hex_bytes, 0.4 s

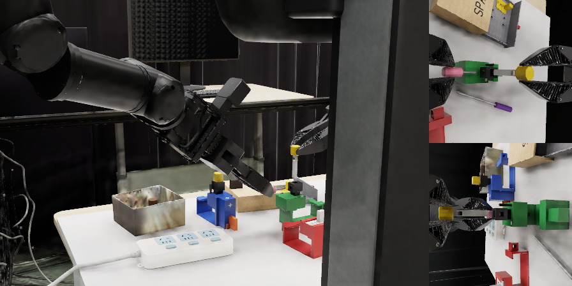R 168 244 1050, -81 41 -43, 47 1 -88, 18. L 102 321 1014, 68 64 36, 47 0 -88, 12. Camera 400, 0 21 98, 100 0 0

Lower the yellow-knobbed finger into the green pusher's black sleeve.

83C80C8078157D9819FFF82C7FD8357FC80D81AFFF
